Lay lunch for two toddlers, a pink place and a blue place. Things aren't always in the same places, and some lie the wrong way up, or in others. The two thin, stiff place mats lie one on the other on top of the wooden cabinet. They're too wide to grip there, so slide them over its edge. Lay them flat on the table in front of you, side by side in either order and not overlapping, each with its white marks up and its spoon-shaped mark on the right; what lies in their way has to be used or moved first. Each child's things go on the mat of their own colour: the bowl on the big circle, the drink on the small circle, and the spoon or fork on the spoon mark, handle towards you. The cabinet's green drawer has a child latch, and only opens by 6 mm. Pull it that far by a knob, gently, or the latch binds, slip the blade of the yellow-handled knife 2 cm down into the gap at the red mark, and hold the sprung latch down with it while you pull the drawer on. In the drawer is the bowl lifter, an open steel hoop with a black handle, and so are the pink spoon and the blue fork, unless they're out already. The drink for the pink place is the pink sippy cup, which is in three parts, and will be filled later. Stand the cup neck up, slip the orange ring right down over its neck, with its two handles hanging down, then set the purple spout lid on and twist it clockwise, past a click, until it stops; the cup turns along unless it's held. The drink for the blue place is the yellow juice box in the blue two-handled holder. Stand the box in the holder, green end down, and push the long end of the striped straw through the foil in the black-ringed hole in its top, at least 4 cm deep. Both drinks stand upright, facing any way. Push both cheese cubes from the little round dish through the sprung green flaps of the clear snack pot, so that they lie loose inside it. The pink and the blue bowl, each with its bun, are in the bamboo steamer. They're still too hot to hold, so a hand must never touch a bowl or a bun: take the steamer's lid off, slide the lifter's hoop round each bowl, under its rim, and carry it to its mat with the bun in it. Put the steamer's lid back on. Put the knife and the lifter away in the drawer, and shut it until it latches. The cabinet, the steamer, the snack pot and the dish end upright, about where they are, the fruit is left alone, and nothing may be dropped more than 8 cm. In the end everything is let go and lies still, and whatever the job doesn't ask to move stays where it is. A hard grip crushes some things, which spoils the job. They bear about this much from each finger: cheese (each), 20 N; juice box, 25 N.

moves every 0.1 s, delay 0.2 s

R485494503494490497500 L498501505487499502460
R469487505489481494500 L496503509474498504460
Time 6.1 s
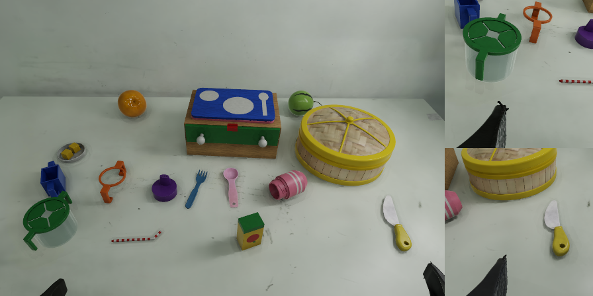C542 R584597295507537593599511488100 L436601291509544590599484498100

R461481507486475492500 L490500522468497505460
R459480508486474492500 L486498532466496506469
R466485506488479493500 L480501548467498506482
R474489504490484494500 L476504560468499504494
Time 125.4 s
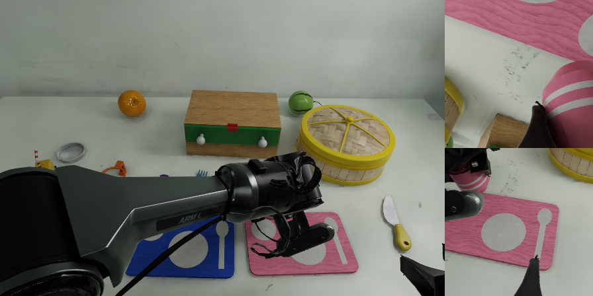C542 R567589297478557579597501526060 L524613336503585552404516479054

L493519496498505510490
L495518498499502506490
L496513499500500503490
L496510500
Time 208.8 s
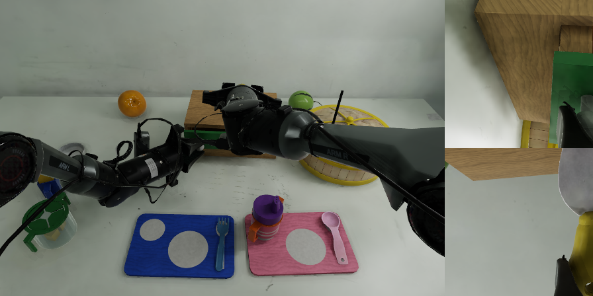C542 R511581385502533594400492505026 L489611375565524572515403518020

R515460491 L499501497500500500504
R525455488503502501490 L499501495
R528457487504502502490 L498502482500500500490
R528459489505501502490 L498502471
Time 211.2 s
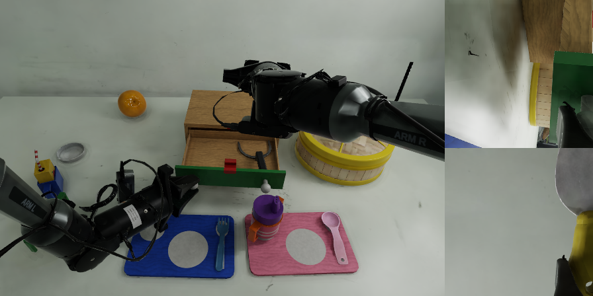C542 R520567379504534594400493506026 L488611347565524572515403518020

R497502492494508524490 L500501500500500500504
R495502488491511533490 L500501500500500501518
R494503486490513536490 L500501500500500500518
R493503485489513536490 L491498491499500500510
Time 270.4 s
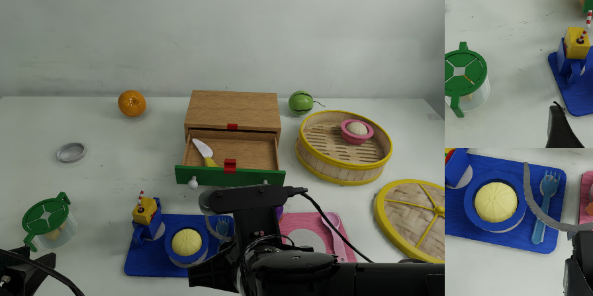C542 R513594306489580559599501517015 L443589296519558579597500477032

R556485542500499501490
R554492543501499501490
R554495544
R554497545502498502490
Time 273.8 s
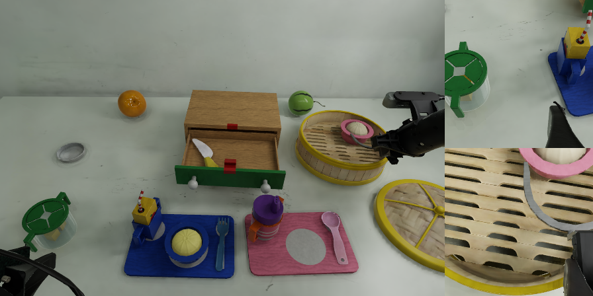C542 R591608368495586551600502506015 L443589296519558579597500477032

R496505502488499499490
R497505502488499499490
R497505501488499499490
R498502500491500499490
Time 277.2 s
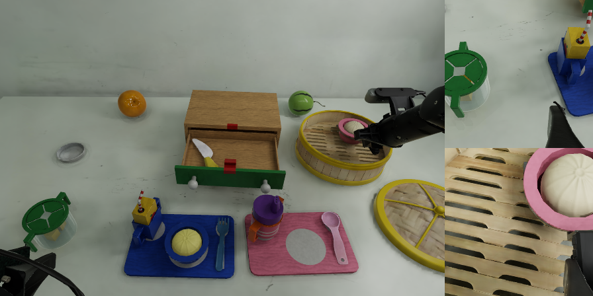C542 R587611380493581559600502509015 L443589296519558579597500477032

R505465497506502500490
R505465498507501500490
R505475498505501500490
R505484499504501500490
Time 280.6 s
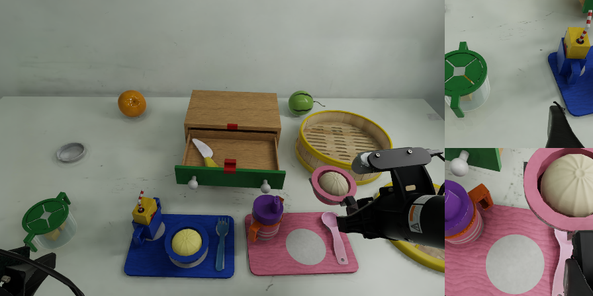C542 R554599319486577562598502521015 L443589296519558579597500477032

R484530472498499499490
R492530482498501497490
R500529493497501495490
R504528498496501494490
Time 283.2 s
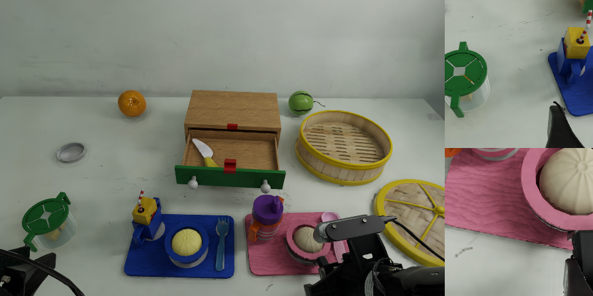C542 R546620306486584553597501523015 L443589296519558579597500477032

R506501475
R506501474
R506501474
R506501477
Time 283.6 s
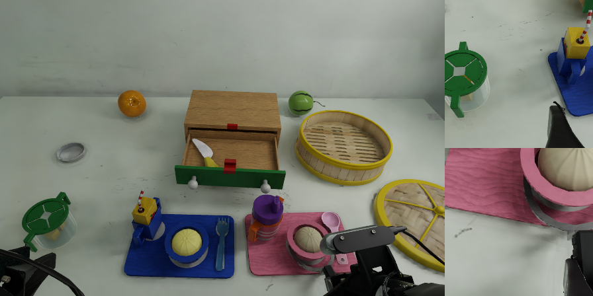C542 R547619300487584553597500523015 L443589296519558579597500477032

R506500479
R505494484500500501490
R504489487501500501490
R503478489503499501490
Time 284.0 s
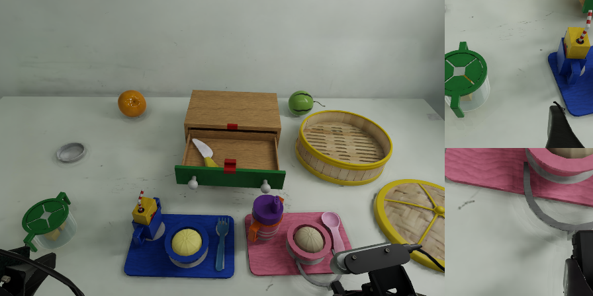C542 R549618294487583554597501522015 L443589296519558579597500477032

R501469491505498501490
R497465500504499501490
R494466508503500501490
R487462525502501501490
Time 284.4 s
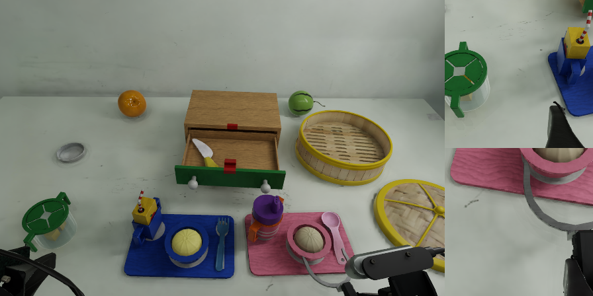C542 R550610292486581557598501522015 L443589296519558579597500477032

R482455539502503501490
R476454553501504501490
R473458559501504500490
R471470566500505500490
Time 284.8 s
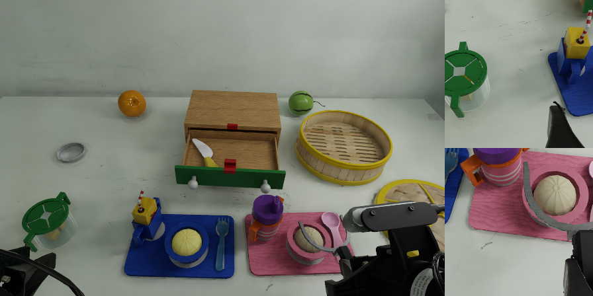C542 R544595304488579560599502516015 L443589296519558579597500477032

R469480570500506500490
R468490573501506501490
R467497574501506501490
R467504574501507501490
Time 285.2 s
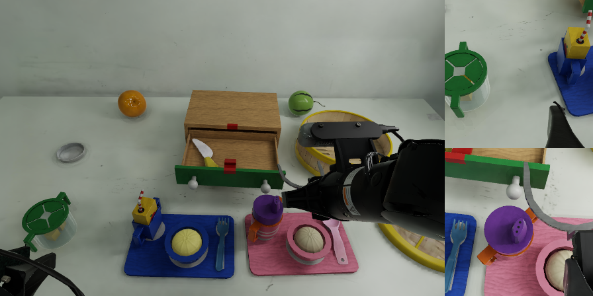C542 R535588327496580560600501507015 L443589296519558579597500477032

R467508573501507501490
R471511565501506501490
R475512557501505501490
R483514536501503501490
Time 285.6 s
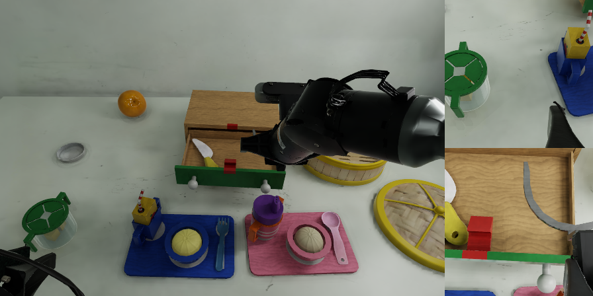C542 R524592352501580560600500497015 L443589296519558579597500477032

R489516519
R494510507
R495502505502499502490
R495496505503498502490
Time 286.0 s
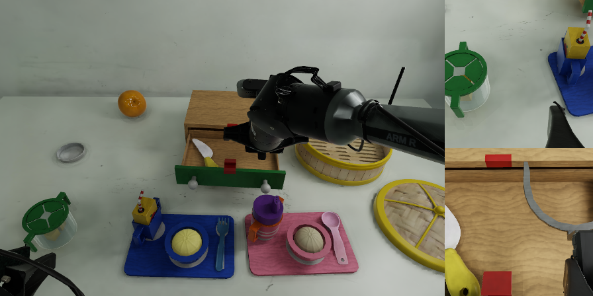C542 R521599360505581558600499493015 L443589296519558579597500477032

R495494504503498502490
R494494504503498502490
R494494504503498502490
R495495503503498501490
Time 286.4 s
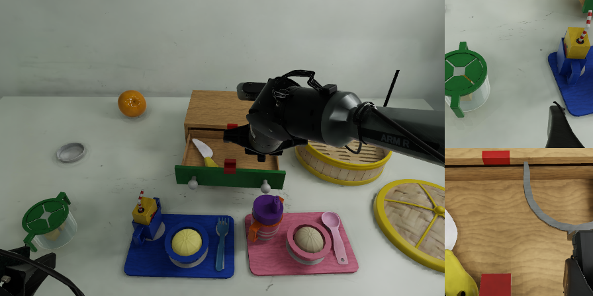C542 R521599361504581558600500493015 L443589296519558579597500477032

R497496502
R498497501
R499498499
R499499499
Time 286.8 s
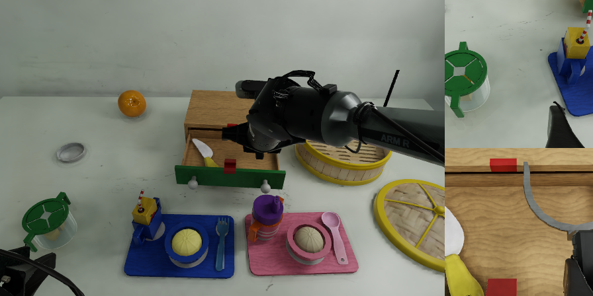C542 R520598362503580560600501494015 L443589296519558579597500477032

R499499499
hold
R500505500497500500490
R500512501493500501490
R499522500494500501490
R502532499494501500490
R503536499496501499490
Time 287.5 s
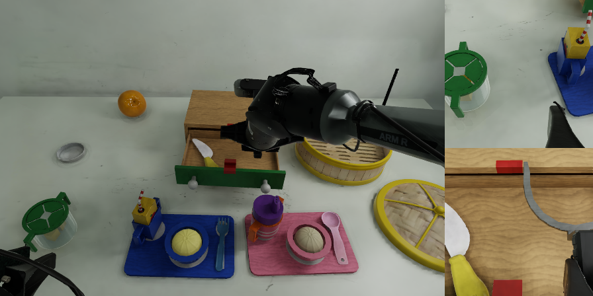C542 R519599362501581558600502495015 L443589296519558579597500477032

R503537499497501499490
R503527499
R504517500
R504510499
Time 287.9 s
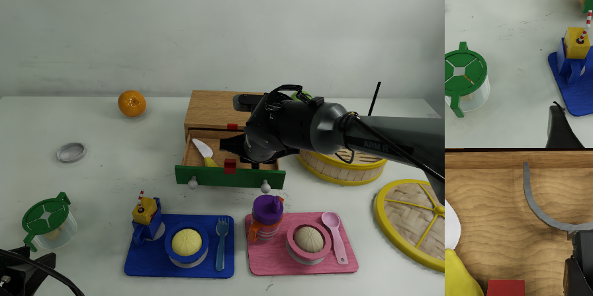C542 R519608362501583556600502495015 L443589296519558579597500477032

R504508499
R504508499
R504508499
R504507499
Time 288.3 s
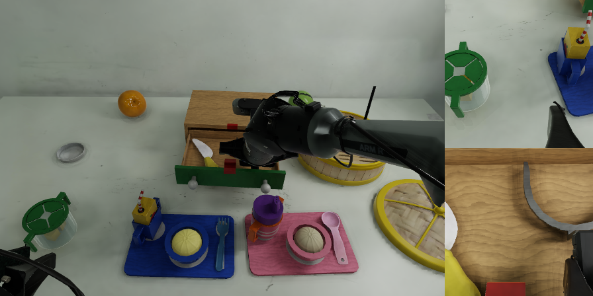C542 R519608362501583556600502495015 L443589296519558579597500477032

R503505499
R502503499
R501502499
R501502500
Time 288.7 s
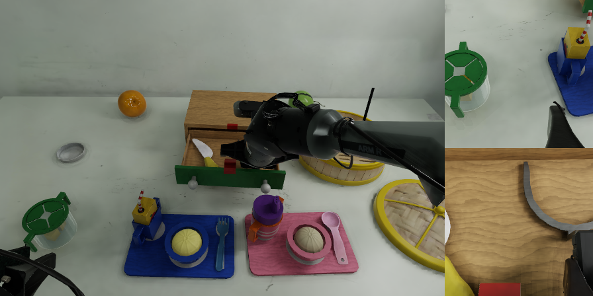C542 R519610362502583556600501495015 L443589296519558579597500477032

R501502499
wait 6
R501501500500500500514
R501501500500500500510
R500500500500500500506
R498497501
R497496501
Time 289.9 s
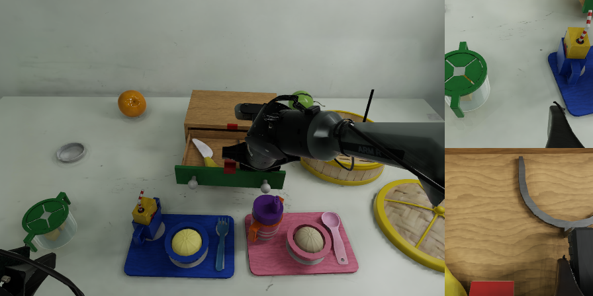C542 R521611361503584555600500494025 L443589296519558579597500477032

R497496501
R497480490
R496464479
R492454472501498500500
R486453469500495500500
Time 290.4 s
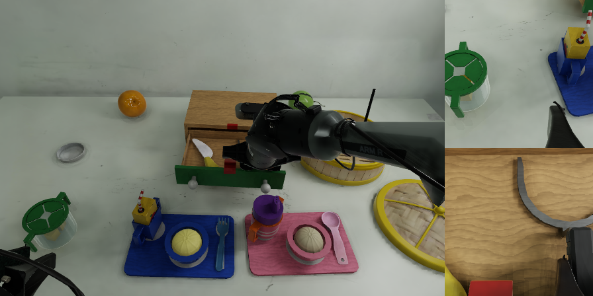C542 R520607360502583556600502494025 L443589296519558579597500477032

R476464472500491500500
R468470477501487500500
R462480480502485500500
R460488480502484500500
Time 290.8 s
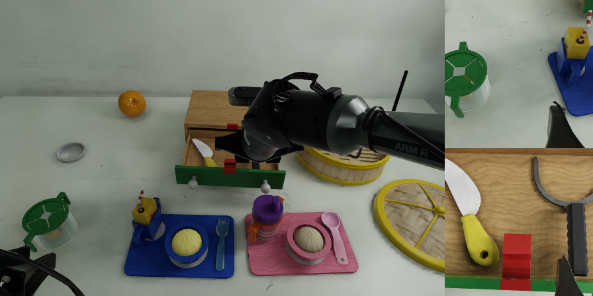C542 R514595351498583556600501502025 L443589296519558579597500477032

R461501481502485500500
R461511483502485501500
R465526487502487501500
R471540489501488500500
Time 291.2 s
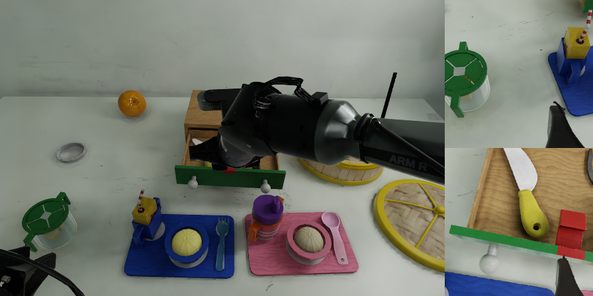C542 R502594346489581557598501518025 L443589296519558579597500477032

R482541495501492499475
R490536499501496500475
R496522506501498500489
R498513512
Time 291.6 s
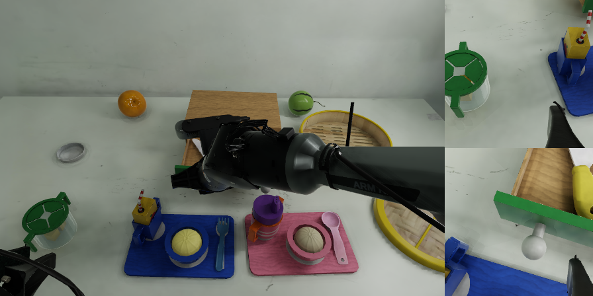C542 R495607343484581556596501527000 L443589296519558579597500477032

R499506522502499500500
R501500533
R501496539504499502500
R501495540505499502500
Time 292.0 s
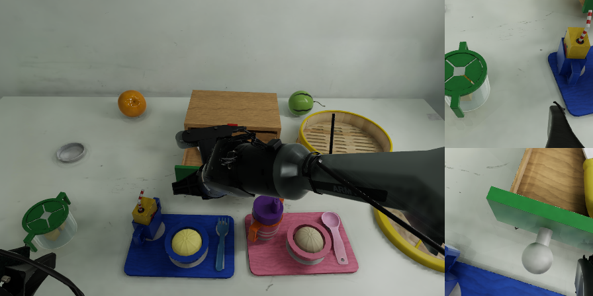C542 R495611349484581557596500528000 L443589296519558579597500477032

R501495541505499502500
R501494541506499502500
R500494541506499502500
R500494540506500503500
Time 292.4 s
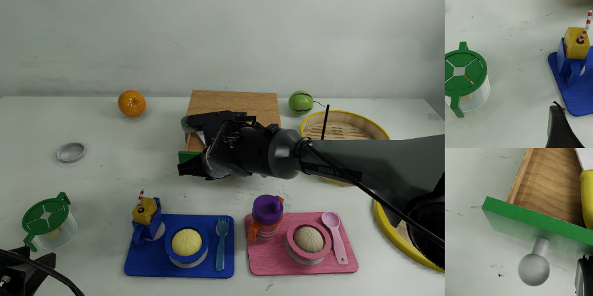C542 R496611361483578560596500528000 L443589296519558579597500477032

R500494534505500503500
R500494527504499502500
R499494521503499502500
R499494519503499502500
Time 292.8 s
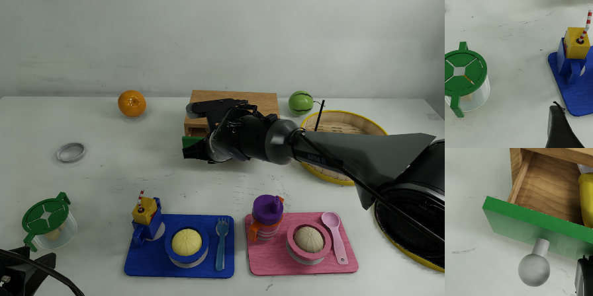C542 R496612372482575563596500528000 L443589296519558579597500477032

R499494518503499502500
R500494519503500502500
R500493520503500502500
R501493520503500502500
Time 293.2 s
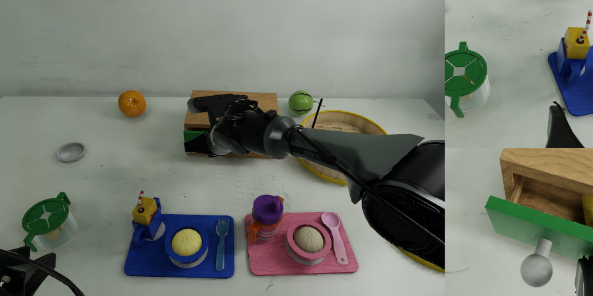C542 R496612376481574564596500528000 L443589296519558579597500477032

R501493514
R501493508
R500494505
R500494504
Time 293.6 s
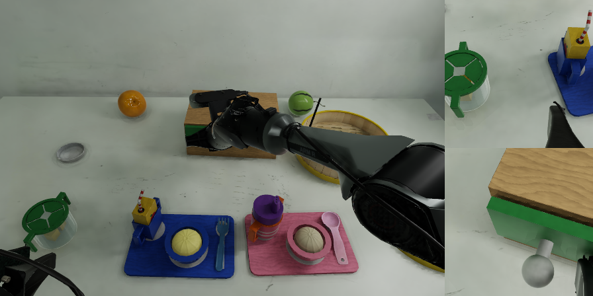C542 R496612381480573565596501528000 L443589296519558579597500477032

R500494504
R500494504
R500495503
R500497502
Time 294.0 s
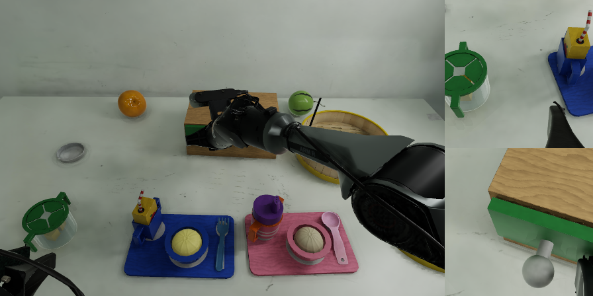C542 R496611381480572566596501528000 L443589296519558579597500477032

R501498501
R500498501
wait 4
R501499502
R501499504
R501499504
R501499504
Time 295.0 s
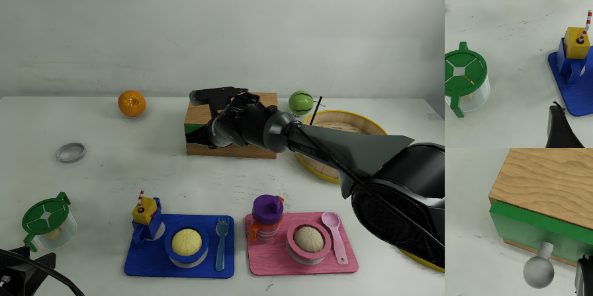C542 R496611381480573566596501528000 L443589296519558579597500477032

R501499504
R500499504
R500499503
R501499503
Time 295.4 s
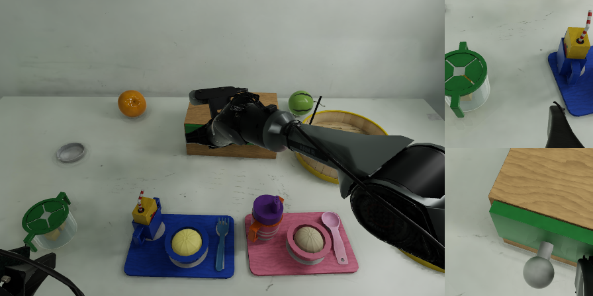C542 R496611381480573565596501528000 L443589296519558579597500477032

R501499504
R501499503
R502489493
R503480483
R504472473
R502469466
R518478461498502499540
R534488458496505499540
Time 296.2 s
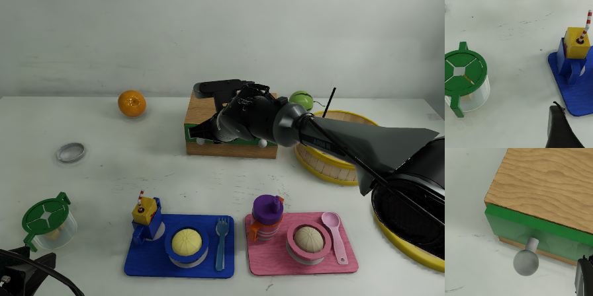C542 R499603379480571567596502527000 L443589296519558579597500477032

R554500460494509499531
R565506464494511499511
R572509468493512499500
R573509468493512500500
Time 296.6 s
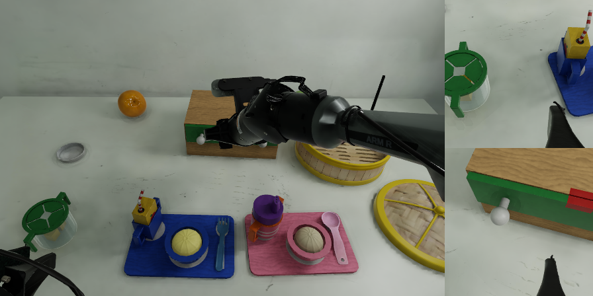C542 R514598366485574566598502519042 L443589296519558579597500477032

R572509467493512500500
R571509466493512500500
R570510466493513501500
R571510466493512501500
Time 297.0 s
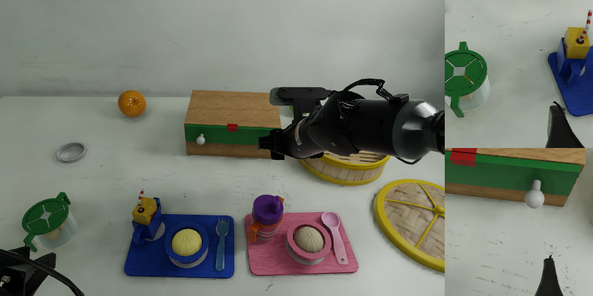C542 R540598357495578563600502504042 L443589296519558579597500477032

R570511465493512500500
R570511465493511500500
R569512465492511500500
R568512465492511501500
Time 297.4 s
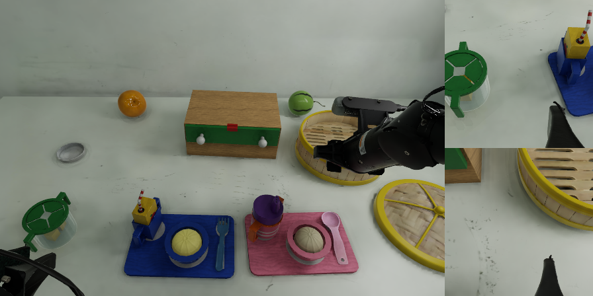C542 R565599348505581558599503489042 L443589296519558579597500477032

R567512465492511501500
R567512464492511501500
R560512466492510501500
R553512468492509501500
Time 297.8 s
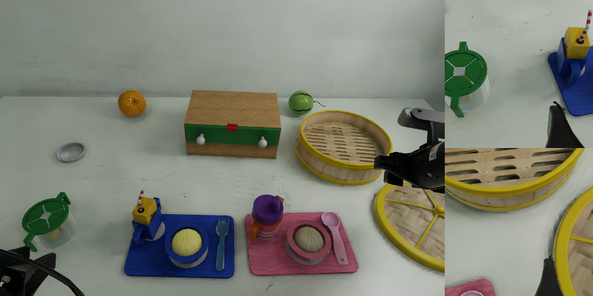C542 R590601340512584552597502474042 L443589296519558579597500477032

R538512473493506501500
R527511477494504502500
R511510483495502502500
R500509488496500502500
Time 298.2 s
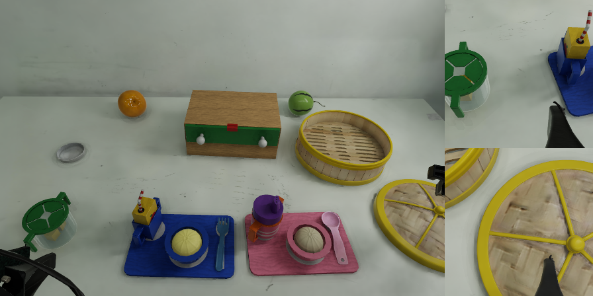C542 R608602333517586547594500465042 L443589296519558579597500477032

R494508491496500502500
R493508491496499502500
R493508491496500502500
R493508492497500502500
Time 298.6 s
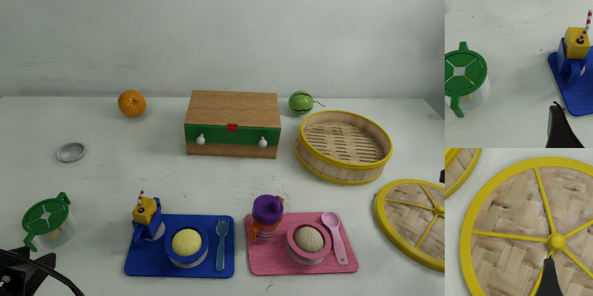C542 R609602332517587546593501464042 L443589296519558579597500477032

R494507493497500502500
R495504496
R497502498
hold
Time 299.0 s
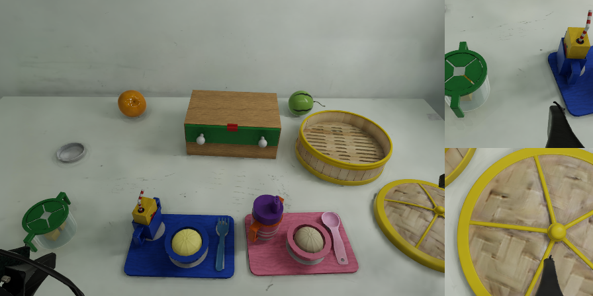C542 R609604330516589544593500464042 L443589296519558579597500477032

hold
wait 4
R502515509
R503531517500499499500
R504539521
